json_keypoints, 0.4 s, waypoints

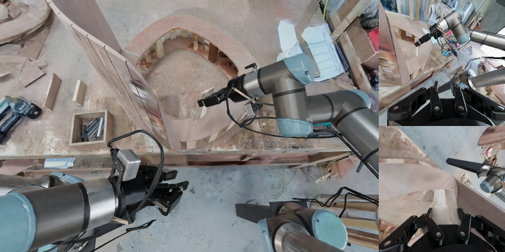R 437 -85 299, 16 66 -73, -60 66 46, 74. L 152 15 407, 21 -69 -69, -64 -63 44, 40. Camera 115 -3 873, 36 -3 -93, -4 -100 2
{"right": {"points": [417.1, -163.6, 386.8, 464.8, -115.5, 277.1, 408.2, -53.7, 320.1]}, "left": {"points": [127.2, 98.9, 489.4, 133.4, -3.4, 420.1, 171.6, 34.4, 393.7]}}

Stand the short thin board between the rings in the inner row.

{"right": {"points": [540.2, -79.3, 345.1, 597.2, -17.4, 255.4, 556.0, 14.8, 267.4]}, "left": {"points": [127.2, 99.0, 489.1, 133.3, -3.3, 419.9, 171.7, 34.6, 393.4]}}
